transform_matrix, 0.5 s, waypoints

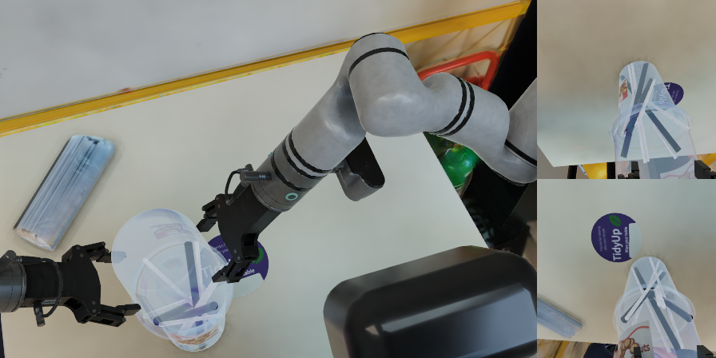R 300 107 259, 5 53 -85, -100 -3 -8, 64. L 298 229 247, 9 -71 -70, 100 5 9, 64. Camera -37 147 954, 50 -16 -85, -31 -95 0
right matrix: 0.074 -0.996 0.053 0.300 -0.847 -0.035 0.531 0.107 -0.527 -0.084 -0.846 0.259; gripper: 0.064
left matrix: 0.028 0.995 0.093 0.298 0.703 0.046 -0.710 0.229 -0.711 0.085 -0.698 0.247; gripper: 0.064

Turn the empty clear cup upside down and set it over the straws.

right matrix: 0.060 -0.998 0.038 0.306 -0.824 -0.028 0.566 0.106 -0.564 -0.065 -0.823 0.254
left matrix: 0.015 0.997 0.069 0.302 0.707 0.038 -0.706 0.217 -0.707 0.060 -0.705 0.244
